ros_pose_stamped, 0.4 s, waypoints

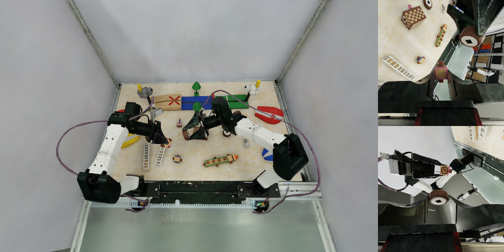R 200 49 274, -21 95 -25, -52 -32 -79, 51. L 180 153 230, 4 -84 -53, -55 -47 69, 31. Camera -156 12 972, 49 4 -87, 1 -100 -4
right_pose: {position: {x: 0.2004, y: 0.0495, z: 0.2740}, orientation: {x: -0.774, y: 0.156, z: 0.247, w: 0.561}}
right_gripper: {position: 0.0513}
left_pose: {position: {x: 0.1798, y: 0.1533, z: 0.2302}, orientation: {x: 0.841, y: -0.244, z: 0.158, w: 0.456}}
left_gripper: {position: 0.0312}

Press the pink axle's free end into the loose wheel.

right_pose: {position: {x: 0.2053, y: 0.0485, z: 0.2731}, orientation: {x: -0.774, y: 0.169, z: 0.248, w: 0.558}}
right_gripper: {position: 0.0101}
left_pose: {position: {x: 0.1847, y: 0.1387, z: 0.2551}, orientation: {x: 0.770, y: -0.415, z: 0.269, w: 0.403}}
left_gripper: {position: 0.0000}
